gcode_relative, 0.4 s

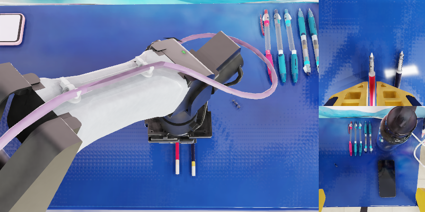R 270 -276 313, 47 0 -88, 0 -100 1, 93. L 235 -11 18, 2 0 -100, 0 -100 0, 4. Camera 9 -1 714, 37 3 -93, 1 -100 -3

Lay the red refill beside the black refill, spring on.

T2 G91 G1 X0.1 Y0.1 Z-1.0 A0.0 B0.7 C0.2 S19.2
